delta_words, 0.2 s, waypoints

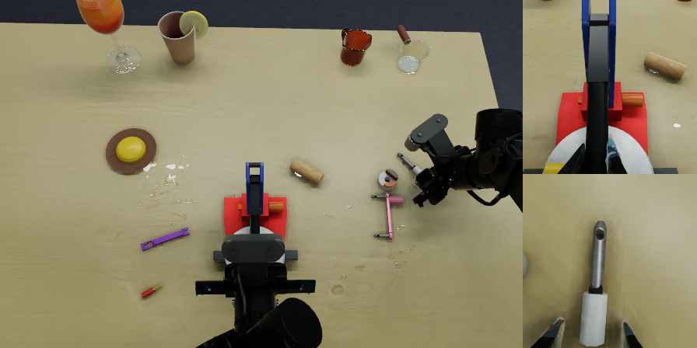R 308 734 335, -25 90 34, 81 0 59, 35. L -10 653 179, -1 44 90, 100 0 1, 14. Camera 746, 0 91 42, 100 0 0

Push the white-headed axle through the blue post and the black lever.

R right 0 tipaway 0 close 5 L right 0 tipaway 0 close 14
